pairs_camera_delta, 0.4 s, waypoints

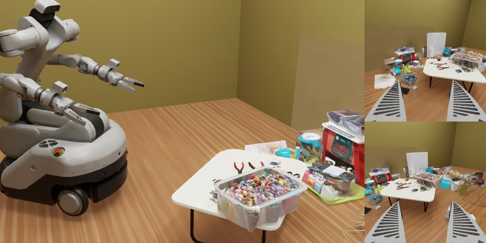R -401 -15 1753, 91 41 -12, -28 34 -90, 119. L -244 -185 2210, 91 40 -14, -28 32 -90, 119. Base. Head 0 33. Camera 895, 0 -94 -34

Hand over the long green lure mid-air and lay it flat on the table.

R: position x=+0 y=+0 z=+0 rotation rx=+0.0 ry=+0.0 rz=-0.1 grip=-1 | base forward=+20 left=-1 turn_left=+1.9
